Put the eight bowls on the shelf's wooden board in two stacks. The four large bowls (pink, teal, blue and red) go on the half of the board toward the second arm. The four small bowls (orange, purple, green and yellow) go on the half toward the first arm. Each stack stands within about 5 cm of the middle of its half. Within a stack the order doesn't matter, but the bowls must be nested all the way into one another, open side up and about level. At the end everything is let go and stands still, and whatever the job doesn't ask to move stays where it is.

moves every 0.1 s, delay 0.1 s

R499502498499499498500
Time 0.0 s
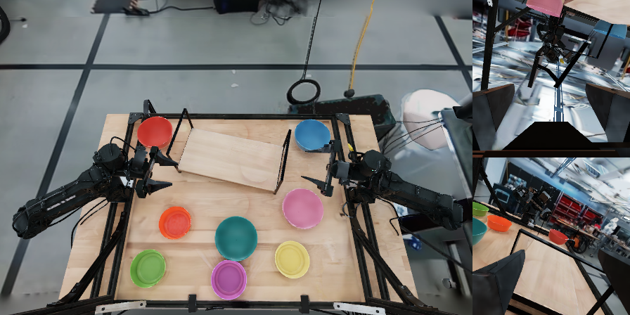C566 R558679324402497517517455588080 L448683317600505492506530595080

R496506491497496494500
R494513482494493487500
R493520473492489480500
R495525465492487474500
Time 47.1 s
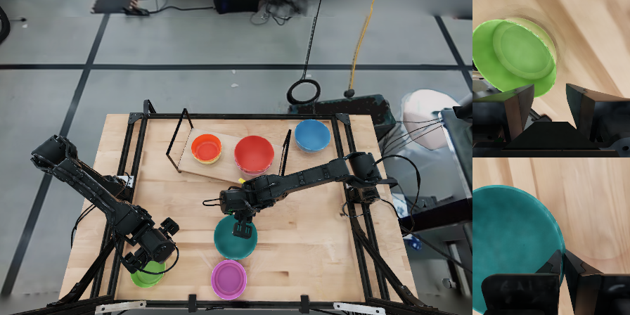C566 R504708287472595490519516597002 L435711257506594466563523574036

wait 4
R501493511500502500498
R502473540500508500498
R510450573500516500498
R522434593500521500498
R537433592500521500498
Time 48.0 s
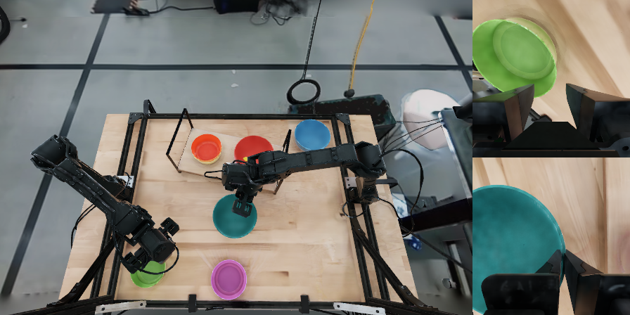C566 R507695307471596495534515593002 L435711257505594466563523574036

R541443575500518500498
R532465545500512500498
R514486516500504500498
R503498503
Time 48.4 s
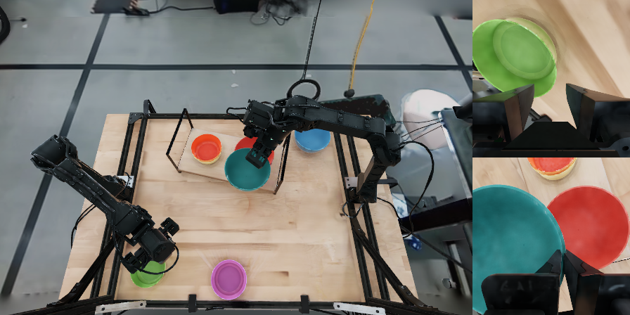C566 R520675333470595502553515583002 L435711257505594466563523574036

hold
hold
hold
R504501514500503499498
R515501547500509499498
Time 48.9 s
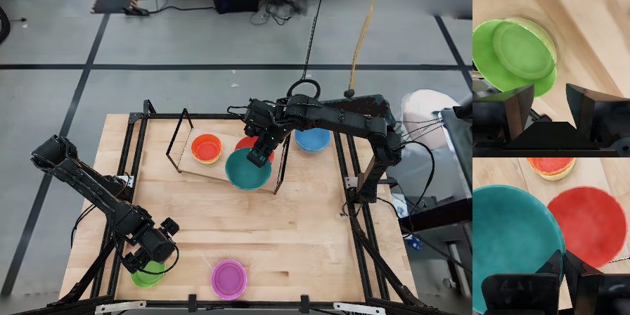C566 R521675333470595501553515583002 L435711257505594466563523574036

R526502570500514500498
R526501560500512501498
R514502527500506500498
R503500505
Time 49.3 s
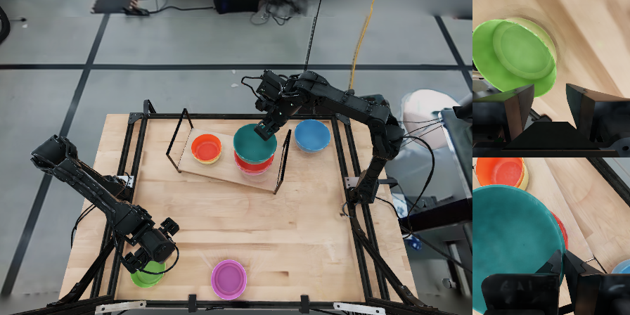C566 R530676355471596506565515574002 L435711257505594466563523574036

hold
hold
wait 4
R499505499 L500505500
R500509498 L501510500
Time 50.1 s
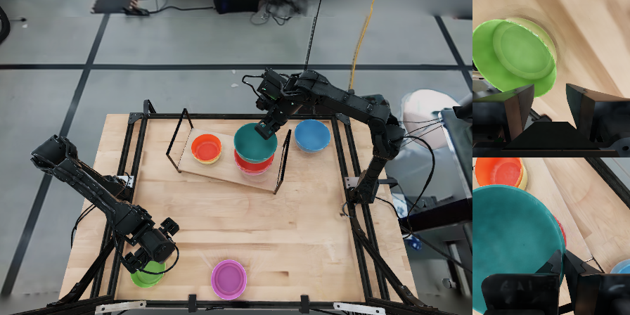C566 R530676355471596506565515574002 L435711257506594466563523574036

R500513498 L501513500
R500512498 L500513500
R500512500 L499514500500500500488
R500512500 L500513500500500500488
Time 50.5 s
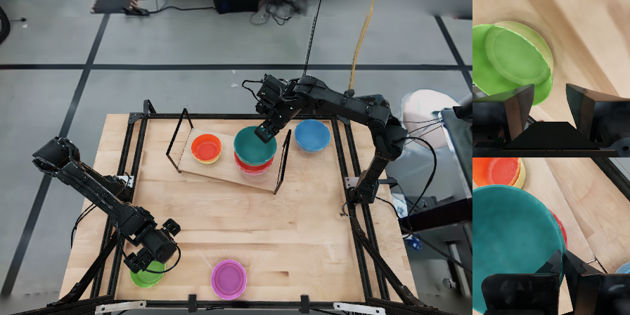C566 R529680354471596506565515574002 L435716257506594466563523574033

R500513500 L500509500500500500469
R500513500 L500505500500500500475
R500512501 L500502500500499500488
R500512501 L500502500
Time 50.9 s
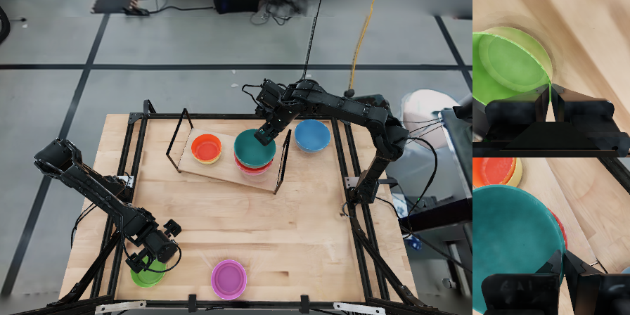C566 R529685354471596506565515574002 L435719257506594466563523574002

R500513500
R501512500 L500500501
R501510500 L499495501
R500509500 L499489500
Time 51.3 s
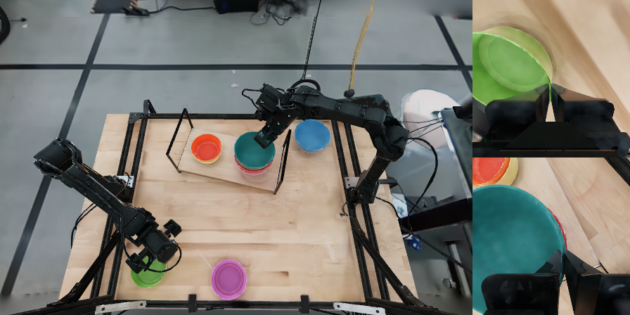C566 R529690354471596506565515574002 L435718257505594466563523574002

R499505500 L500491500
R500503501 L501491500
R500503500 L501490500
R500503500 L500490500
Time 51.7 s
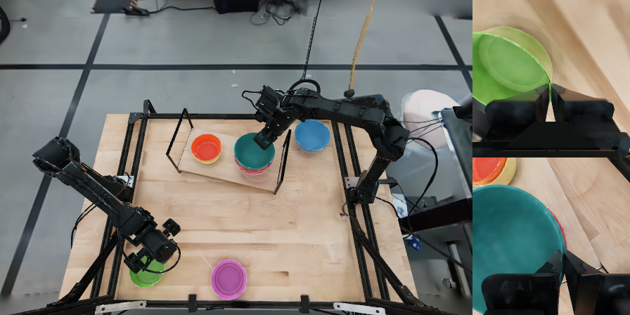C566 R529691354471595506565515574002 L435715257506594466563523574002

R500501500500500500534 L500491500501494501499
R500501500500500500534 L500491499502488502499
R500500500500500500525 L500494499502490502499
R501498500499500499506 L500494499501489502499
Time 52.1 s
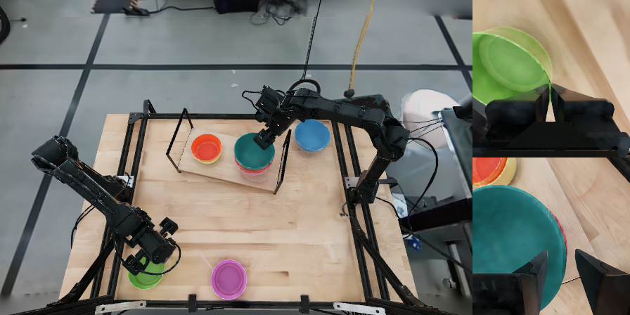C566 R529692354470595506565515574032 L435712257507595469555523581002

R500493500 L500491499501485502499
R500489500 L500490499502481503499
R500487500 L500489499502481502499
R500486500 L500489499501482502499
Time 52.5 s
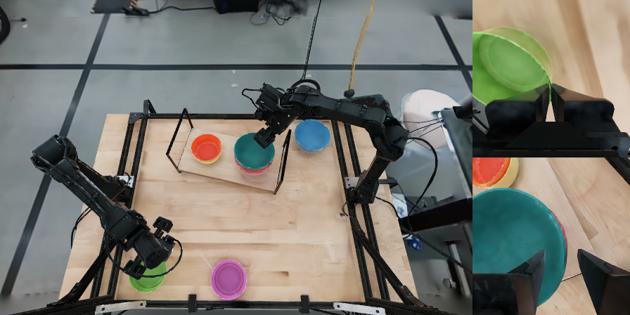C566 R529688354471596505565516574035 L434709256511596473536522591002

R500486500 L500489499501481502499
R500492500 L500493500501489501499
R500497501 L500497500500496500499
hold
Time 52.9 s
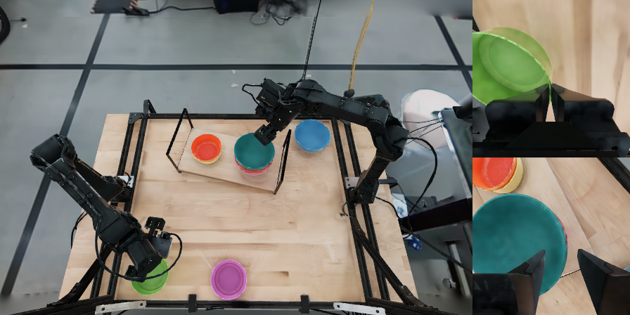C566 R529684354471596505565516574035 L434706256514596478518520596002

hold
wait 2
R503501505
R513506515
R527512529501500498500
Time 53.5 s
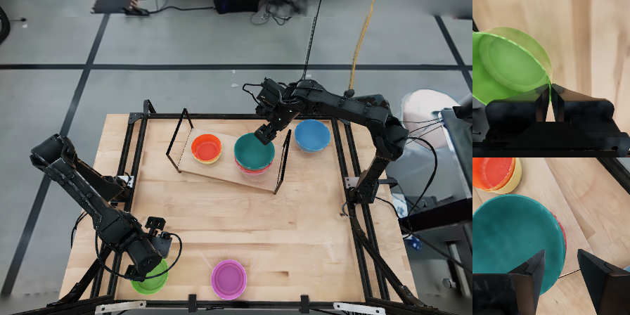C566 R531685355471596505566516574035 L434706256514596477517520596002

R541517540
R554521545500499498500
R563525544
R570525539
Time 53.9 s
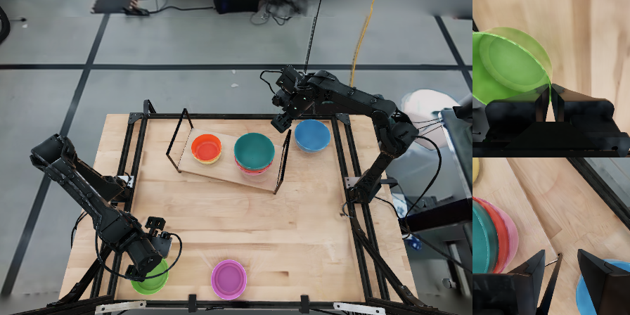C566 R552693374473596506566514574035 L434706256514596477517520596002

R573525531
R571524522
R564522513
R554519506500500501500
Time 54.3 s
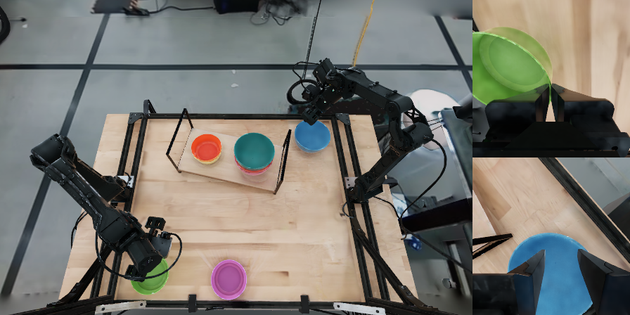C566 R577701383473596506566514574035 L434706256514596477517520596002

R540515501
R524509500
R509504499
R502501500
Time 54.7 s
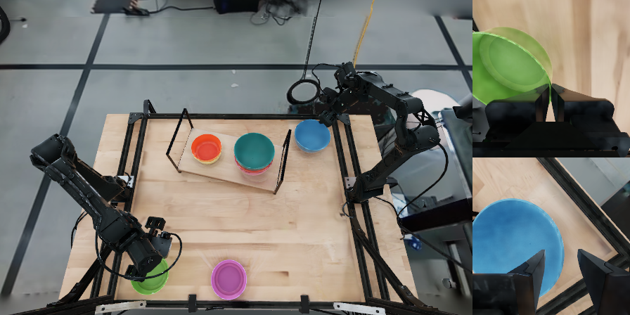C566 R591706384472596506565515574035 L434706256514596477517520596002

hold
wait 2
L502499501500498500499
L508498506501493500499
L516496513501485501499
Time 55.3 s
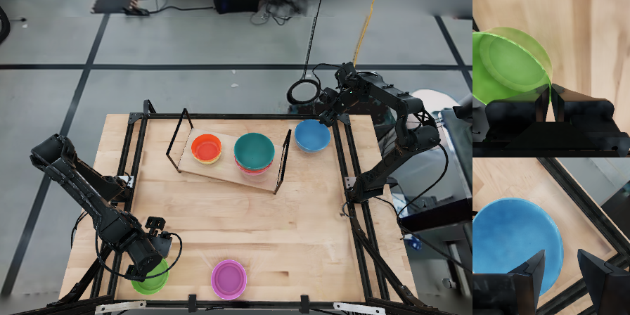C566 R592706384471596506565515574035 L435705256514596477515520597002

L525494520501477501499
L530493527502471502499
L533491534502466502499
L535489542502460502499
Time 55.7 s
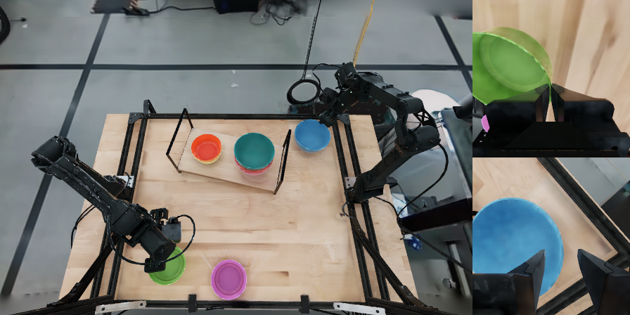C566 R592706384471596506565515574035 L447702266520597487476518596002

L535489550502456502499
L533488556502453501499
L530486561502452500499
L524485566502451499499
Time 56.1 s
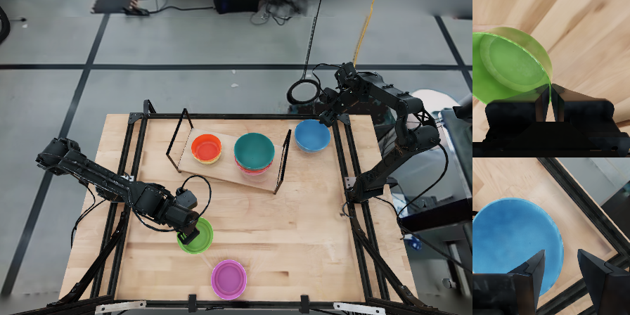C566 R592706384471596506565515574035 L461697287522598504423514562002

L518485569502450498499
L512485569502451498499
L505486568502452498499
L499486565503455497499
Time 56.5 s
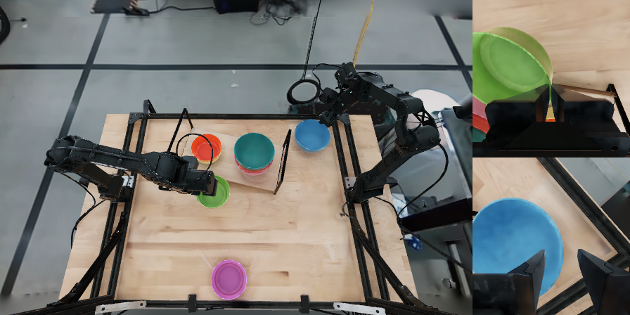C566 R592706384471596506565515574035 L467692310517597519402516508002

L494487561503459497499
L492488553503464498499
L490489545503469498499
L490491536503474498499
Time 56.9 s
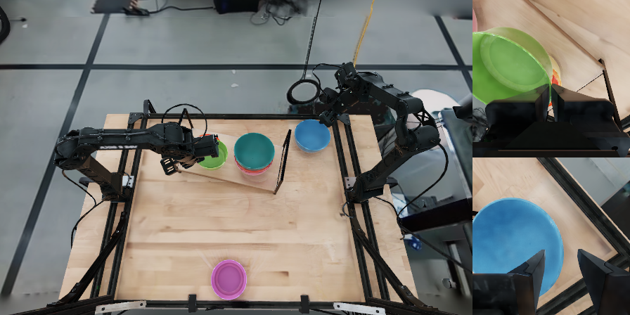C566 R592706384471596506565515574035 L465686335505595531415520452002

L492494527502481498499
L495497516501489499499
L497499506501496500499
hold
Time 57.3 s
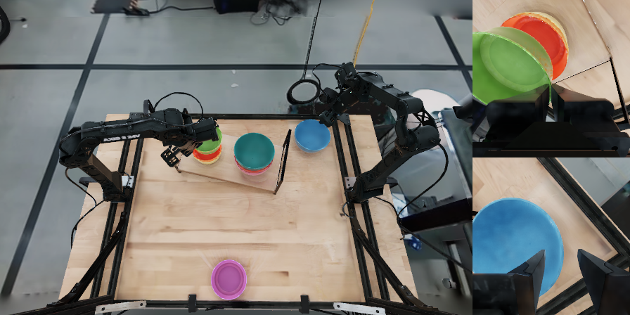C566 R592706384471596506565515574035 L463685343501594534425523438002

hold
hold
hold
R500505500 L499505500
R500510499 L497509500
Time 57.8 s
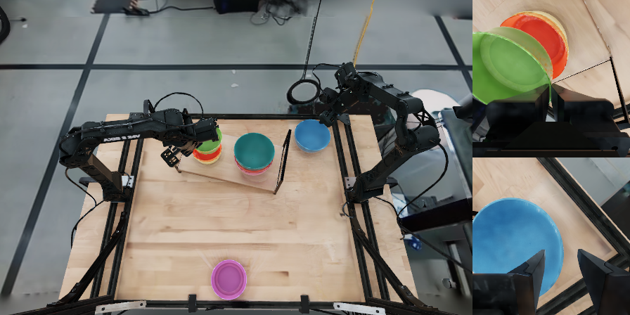C566 R592706384471596506565515574035 L463685343500594534425523438002

R500513498 L497512499
R500512499 L497512499
R500513499500500500488 L499512499
R501513499500500500488 L499512500
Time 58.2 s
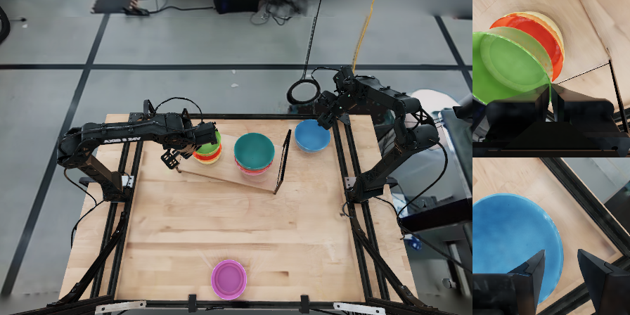C566 R592710384471596506565515574033 L462690342500594534425523438002

R500509499500500500469 L500511500
R500505499500500500475 L500511500
R500502499500500501488 L501511500
R499502499 L500512500
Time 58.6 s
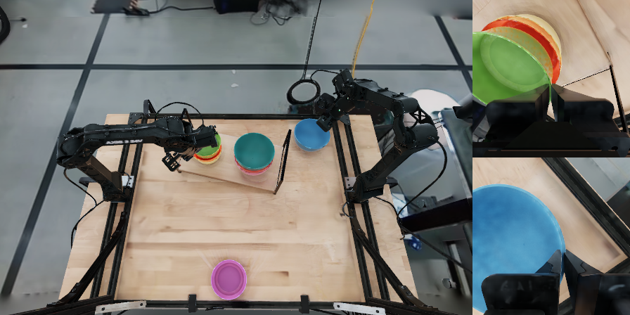C566 R592713384471595507566515574002 L462694342500594534425523438002

L500512500
R500501499 L500512500
R501495499 L500510500
R500491499 L500508500
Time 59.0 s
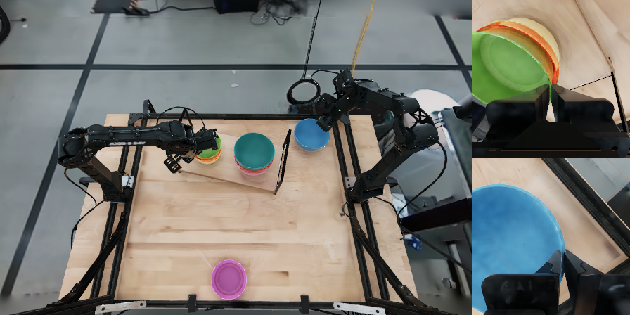C566 R592713384470595507566515574002 L462699342500594534425523438002

R500491500 L500505500
R500491500 L500503500
R500491501 L500502500
R500490500 L500503500
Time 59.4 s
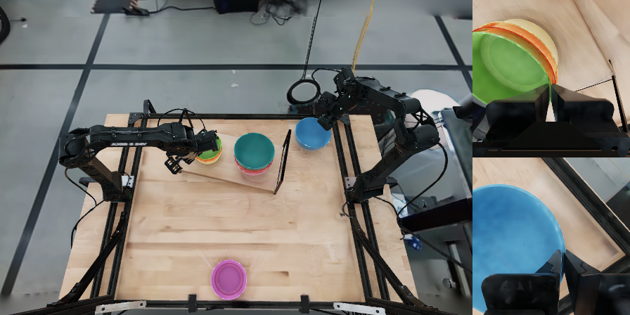C566 R592710383471595506565516574002 L462700342500594534425523438002

R499493501 L500501500500500500535
R499497501 L500500500500500500535
L500496500500500500526
L500494500500500500506
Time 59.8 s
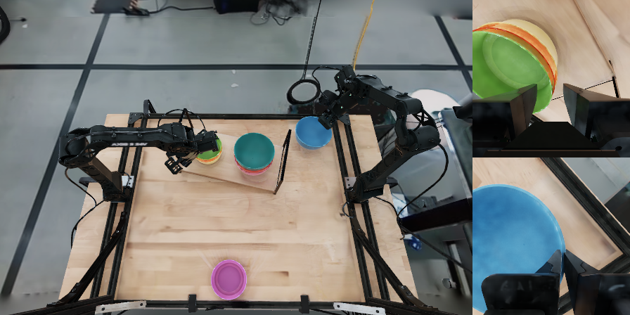C566 R592708383471595506565516574002 L462701343501594534425523438032

L500494500
L500495500
L500495500
L500495500
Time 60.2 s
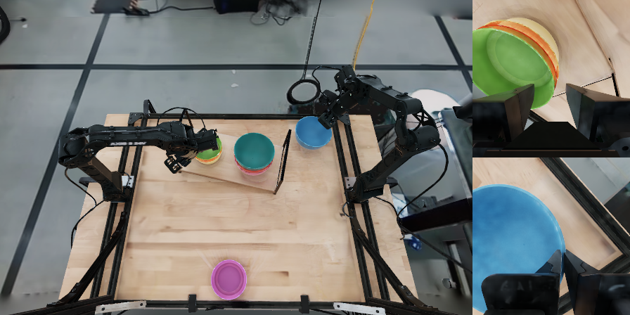C566 R592708383471595506565515574002 L462699342500594534425523438035

L499495499
L500496499
L500496500
L500497500
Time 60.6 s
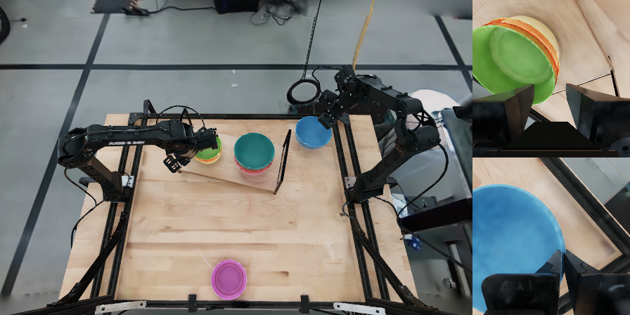C566 R592708383471595506565515574002 L462697342500594534425523438035

L499497501
L500496500
L500496500
L500497499
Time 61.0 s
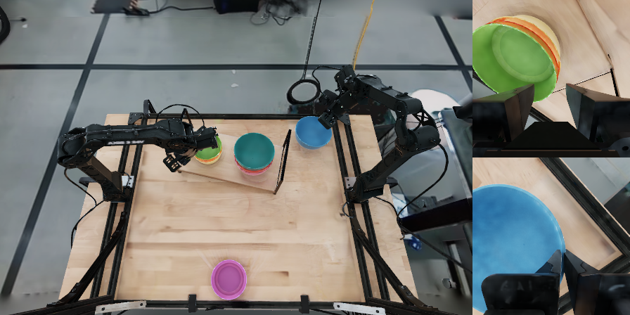C566 R592708383471595506565515574002 L462695342500594534425523438035

L500496499
L499496500
L500496500
L499497500
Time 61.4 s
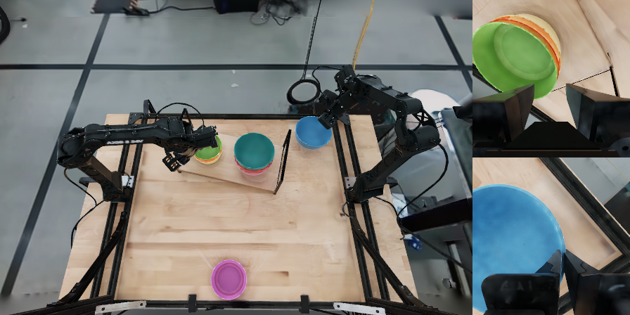C566 R592708383471595506565515574002 L462694342500594534425523438035

L500498500
hold
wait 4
L505501496500503500500
L518502484499512500500
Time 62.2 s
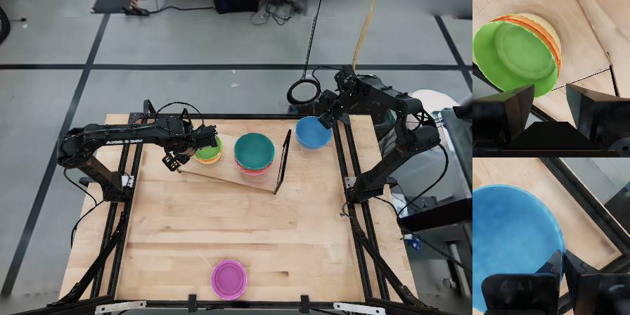C566 R592708383471595506565515574002 L462693342501594534425523438035

L534506466499523500500
L547510446499533500500
L552513427500541500500
L550515408500547501500
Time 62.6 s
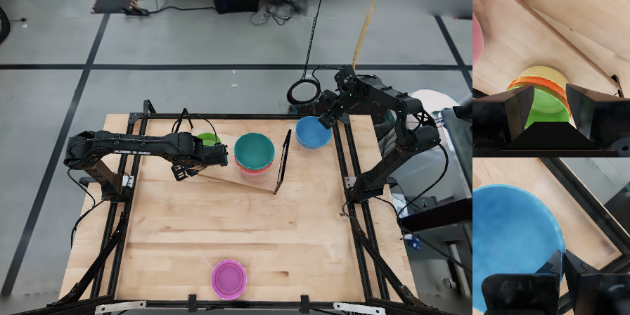C566 R592708383471595506565515574002 L475696326512594531408522467035

L543516394500550500500
L531518385500550500500
L517519384501549499500
L503519390501545499500
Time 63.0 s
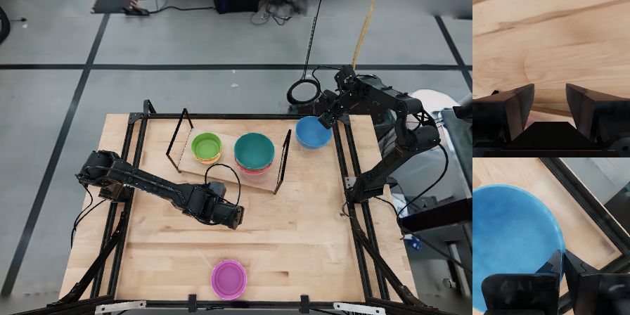C566 R592708383471595506565515574002 L489703284528595516408522533035

L493516405501538498500
L489513428501529499500
L491508456500518499500
L496505483500507500500
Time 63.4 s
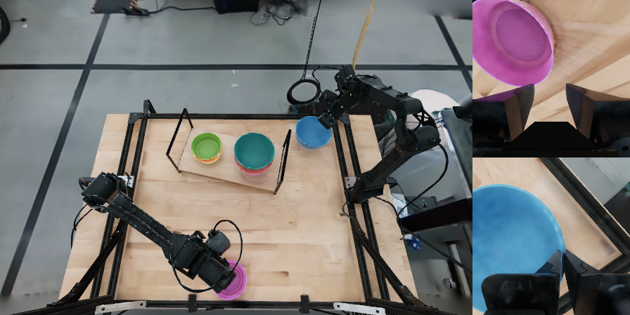C566 R592708383471595506565515574002 L486709250534594501435523573035

L500501497
hold
hold
hold
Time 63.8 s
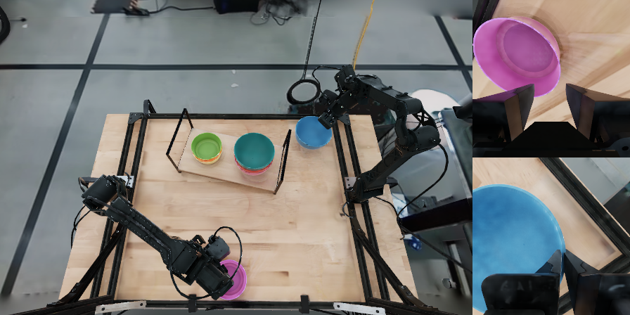C566 R592708383471595506565515574002 L485710247534594500438523575035

hold
R498493500
R492474500502500500498
R485449497504500500498
R480429490505500501498
R481419480506500502498
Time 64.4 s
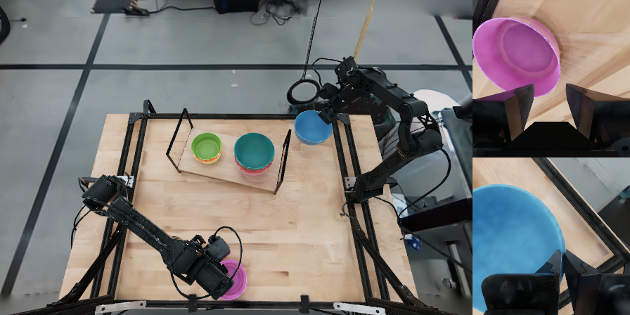C566 R587694383470595510565513575002 L485710247534594500438523575035

R485418469506500502498
R491426463506501502498
R496442465505501502498
R499466476
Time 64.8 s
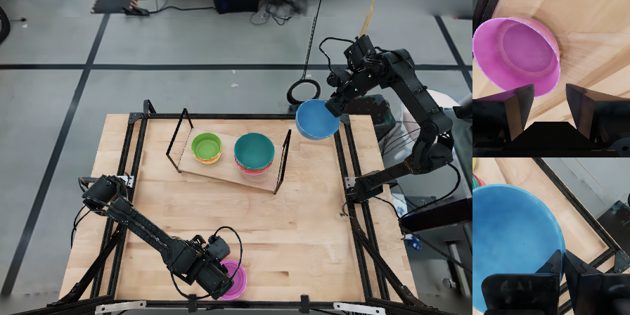C566 R582664370468593517565508576002 L485710247534594500438523575035

R501486490
R501497498
hold
hold
